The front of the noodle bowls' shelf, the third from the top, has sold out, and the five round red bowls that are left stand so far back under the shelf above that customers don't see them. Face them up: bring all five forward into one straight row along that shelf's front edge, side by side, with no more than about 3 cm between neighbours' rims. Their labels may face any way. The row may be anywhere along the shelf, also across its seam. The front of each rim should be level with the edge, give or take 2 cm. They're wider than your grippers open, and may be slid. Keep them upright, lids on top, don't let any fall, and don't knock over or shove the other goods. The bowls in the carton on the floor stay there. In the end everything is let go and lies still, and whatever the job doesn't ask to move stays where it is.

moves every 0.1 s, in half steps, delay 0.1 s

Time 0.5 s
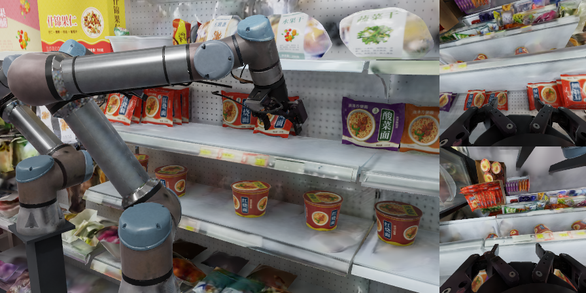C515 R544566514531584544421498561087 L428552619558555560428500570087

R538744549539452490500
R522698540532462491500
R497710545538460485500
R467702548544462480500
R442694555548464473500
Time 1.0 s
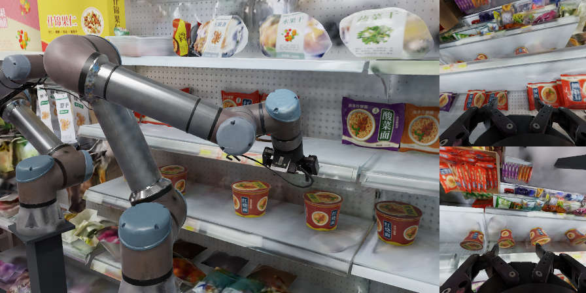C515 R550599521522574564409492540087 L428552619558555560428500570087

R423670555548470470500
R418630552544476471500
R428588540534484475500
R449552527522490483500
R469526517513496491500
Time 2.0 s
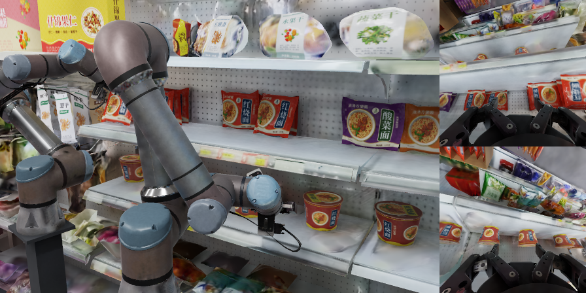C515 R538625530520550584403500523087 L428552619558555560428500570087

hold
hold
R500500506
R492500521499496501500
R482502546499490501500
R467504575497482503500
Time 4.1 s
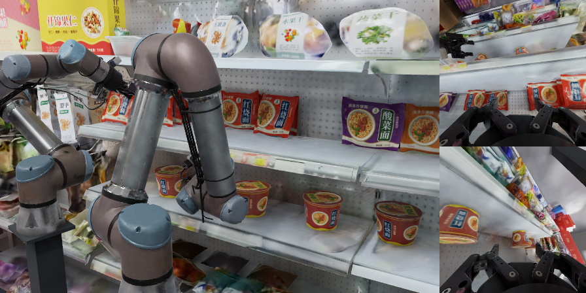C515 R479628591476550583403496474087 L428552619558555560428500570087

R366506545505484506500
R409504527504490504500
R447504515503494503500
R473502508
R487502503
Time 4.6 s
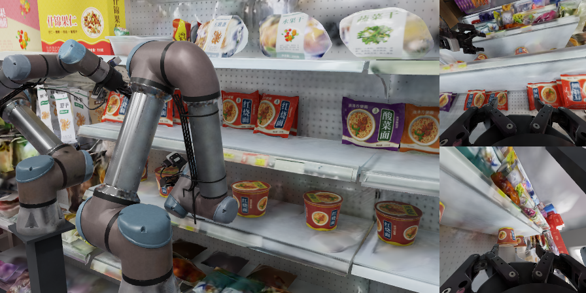C515 R460629597468547582406494467087 L428552619558555560428500570087

R494502502
hold
hold
hold
hold
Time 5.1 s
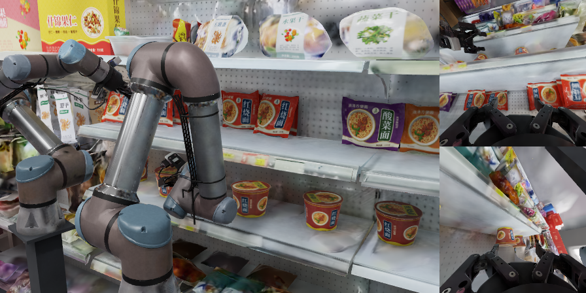C515 R459629598467547582406494466087 L428552619558555560428500570087

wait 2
R502504514502500496500
R501512552503502489500
R495524606510508478500
R478532664520512471500
R450536708532518469500
R412530726545524473500
R378524715555524483500
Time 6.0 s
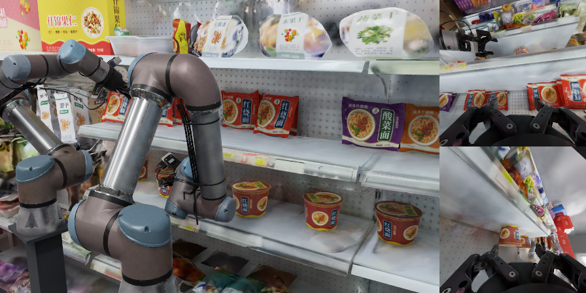C515 R457633615476544586405507470087 L428552619558555560428500570087

R362514679556524493500
R375508627548518500500
R408504577534512505500
R442502541521506503500
R468502518511502503500
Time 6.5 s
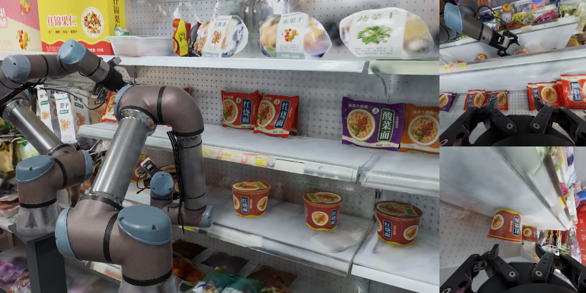C515 R441635641488522597403517484087 L428552619558555560428500570087

R485500508
R493500504
hold
hold
hold
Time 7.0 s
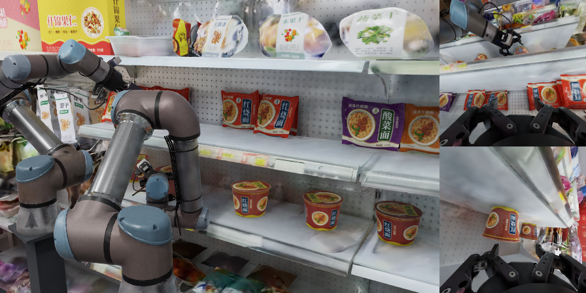C515 R438635642488519598403517485087 L428552619558555560428500570087

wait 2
R501494499
R501486499503500500500
R499486511
R497484524
R495486534
R493492544
R493496546499502499500
R492500548
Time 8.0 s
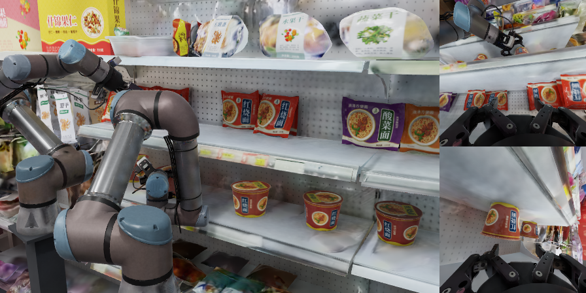C515 R437633646488517598403517485087 L428552619558555560428500570087

R492502548
R490502549
R490502549
R491502550
R493500549
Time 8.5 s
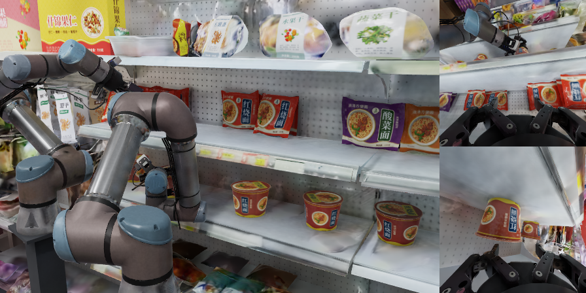C515 R436633653489518598403517486087 L428552619558555560428500570087

R493500549
R492500548
R493502546
R493502544
R493502541
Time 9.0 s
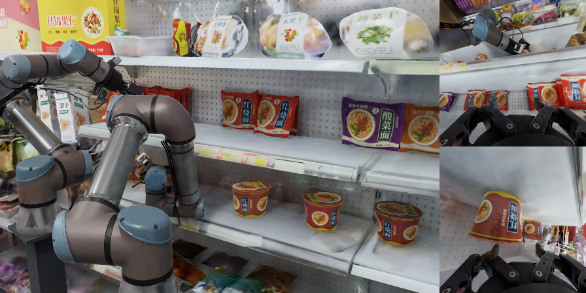C515 R435633660489518598403517486087 L428552619558555560428500570087

R494502538
R494502532497500500500
R494502529
R494500527
R496500525
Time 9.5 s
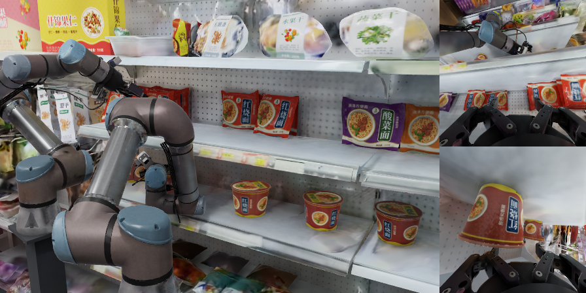C515 R434633666489519598403517486087 L428552619558555560428500570087

R496500522
R498502518
R499504517497500500500
R498506515
R499506514
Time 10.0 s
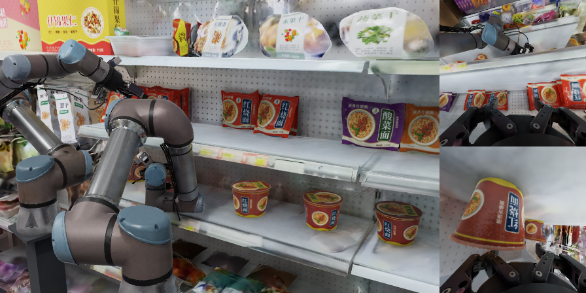C515 R433634669489519597403517485087 L428552619558555560428500570087

R498506513497500500500
R499506511
R498506510496500498500
R500506508
R500506508
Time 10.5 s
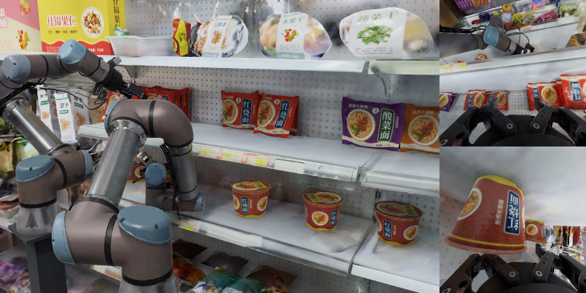C515 R433634671489521597403517485087 L428552619558555560428500570087

R498504507
R498504507
R498506504
R498508504
R500508503
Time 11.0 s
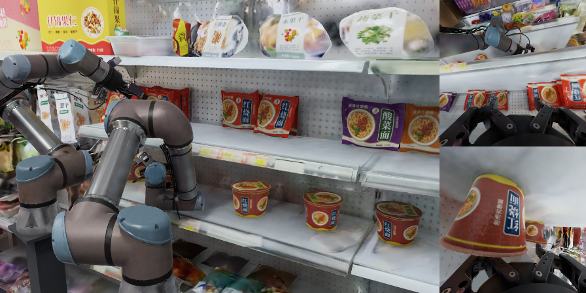C515 R433635672489522597403517485087 L428552619558555560428500570087

R500508503
R500508503
R500508503
R500506503
R500506500
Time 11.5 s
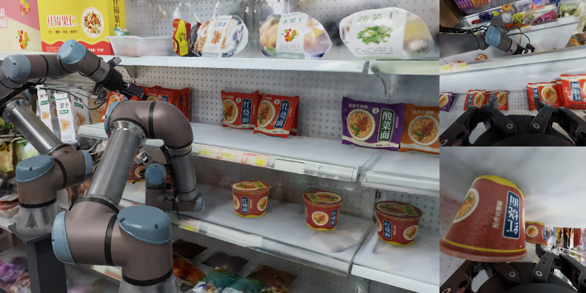C515 R433636672489522597403517485087 L428552619558555560428500570087

R500506500
R500506500
R500506500
R500504500
R500504500
R500504500
R503504497
R503504495
R511504485
R518504476
R525502467
R524502470
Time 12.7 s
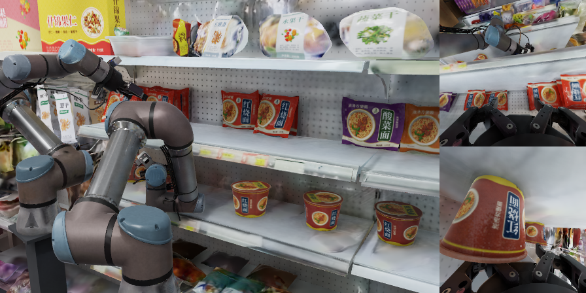C515 R433636671489521597403517485088 L428552619558555560428500570087

R525502467
R526502466
R528502462
R525502467
R525502467
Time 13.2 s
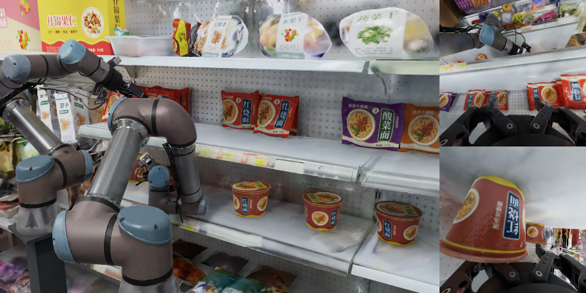C515 R437636666489521597403517485087 L428552619558555560428500570087

R526502466
R529502463
R525502467
R526502466
R526502466
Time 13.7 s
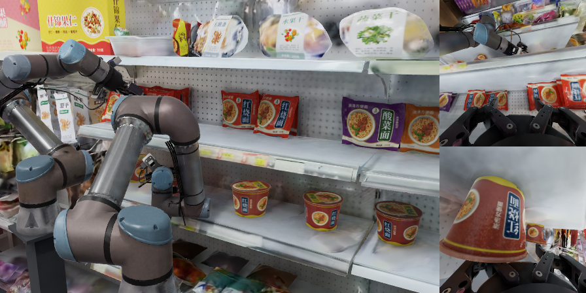C515 R440636661489521597403517485087 L428552619558555560428500570087

R528502462
R525502467
R525502467
R526502466
R529502463
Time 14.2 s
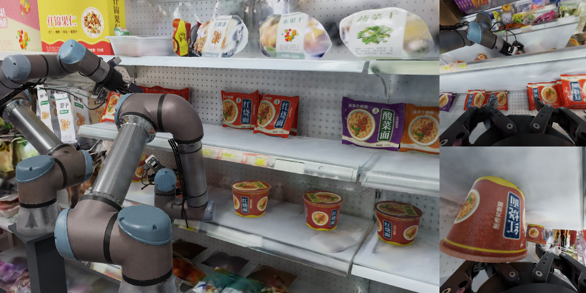C515 R444636656489521597403517485087 L428552619558555560428500570087

R525502467
R526502466
R526502466
R528502462
R525502467
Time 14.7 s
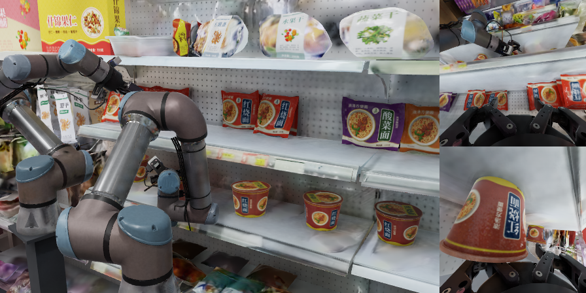C515 R447636651489521597403517485087 L428552619558555560428500570087

R525502467
R526502466
R528502462
R525502467
R526502466
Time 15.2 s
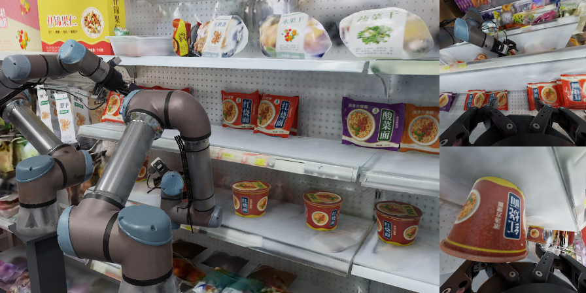C515 R451636646489521597403518485087 L428552619558555560428500570087

R526502466
R529502463
R525502467
R525502467
R526502466
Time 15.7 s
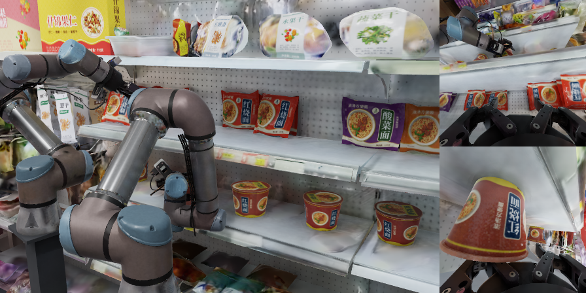C515 R454636641489521597403518485087 L428552619558555560428500570087

R526502463
R525502467
R526502466
R526502466
R528502462
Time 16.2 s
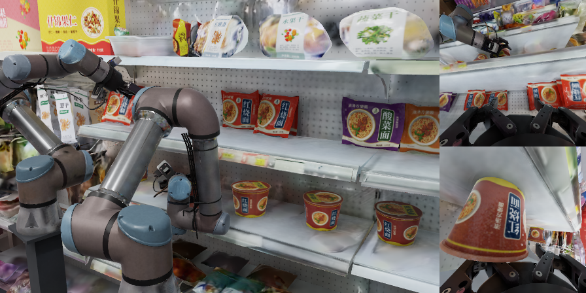C515 R458636636489521597403518485087 L428552619558555560428500570087

R525502467
R525502467
R526502466
R528502462
R525502467
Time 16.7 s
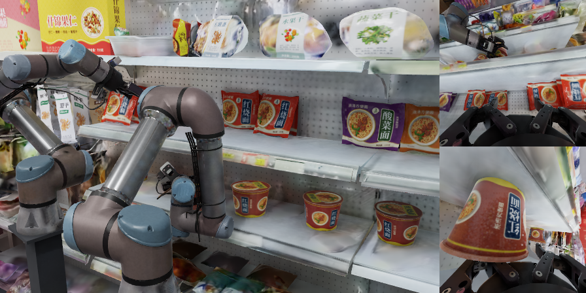C515 R461636631489521597403518485087 L428552619558555560428500570087

R526502466
R525502465
R528502462
R525502467
R525502467
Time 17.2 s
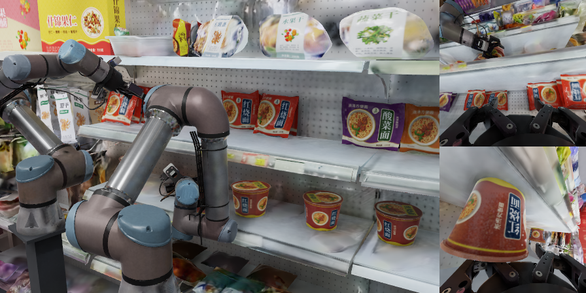C515 R465636626489521597403518485087 L428552619558555560428500570087

R526502466
R528502462
R525502467
R525502467
R526502466
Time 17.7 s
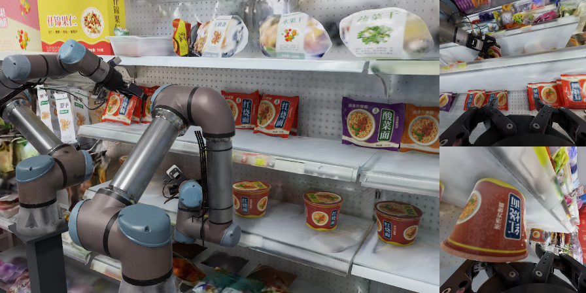C515 R468636621489521597403518485087 L428552619558555560428500570087

R528502462
R525502467
R518502476
R511502485
R482476492498502507500
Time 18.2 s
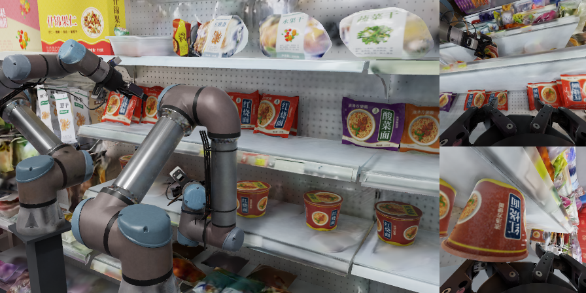C515 R472636617489521597403518485087 L428552619558555560428500570087

R455450495499502514500
R429426496502504520500
R411406496504504523500
R428422497505504517500
R449444497502502511500
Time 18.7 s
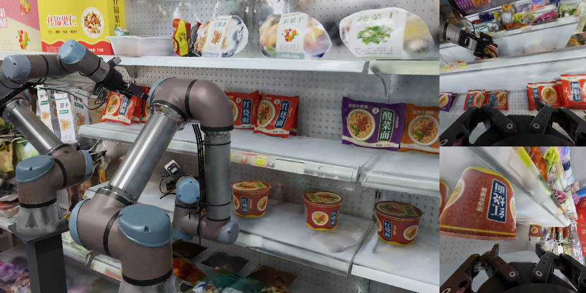C515 R465629616489521597402511486087 L428552619558555560428500570087

R470466497501502507500
R485482498
R493490498
R497494500
R500496500
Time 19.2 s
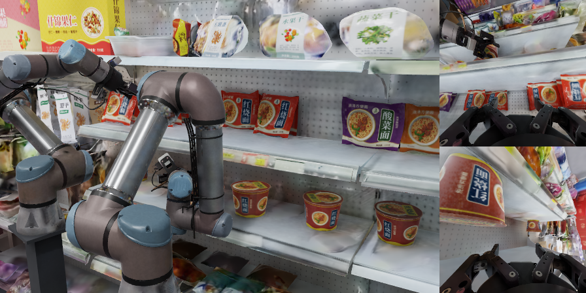C515 R460624615489519597401507487087 L428552619558555560428500570087

hold
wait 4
R494506514
R473516551
R439528603500500503500
R389540655498502507500
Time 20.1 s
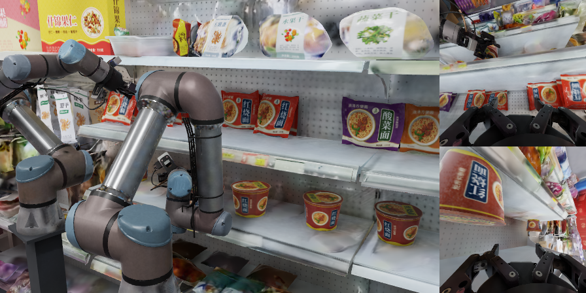C515 R459624618489519597401507487087 L428552619558555560428500570087

R336542692500504508500
R355534659500504508500
R316530661501504510500
R292522648501504510500
R329516612502502509500
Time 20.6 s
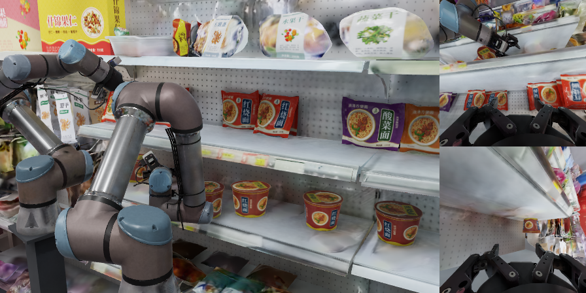C515 R439629642490519598401503489087 L428552619558555560428500570087

R323512596502502509500
R356508569501502507500
R395506545
R430506527
R461504513
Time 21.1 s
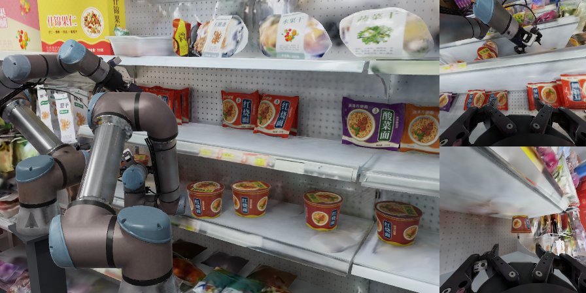C515 R416630656490518598401499490087 L428552619558555560428500570087

R481504506
R491504502
R496504501
R497504500
hold
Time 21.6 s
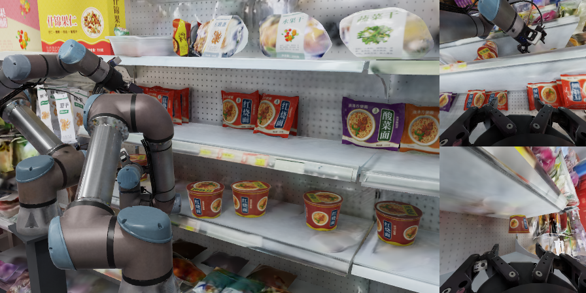C515 R412630657490518598400499490087 L428552619558555560428500570087

hold
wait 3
R497502511501498499500
R482506540500494494500
R464512580501486489500
R445518621501480483500
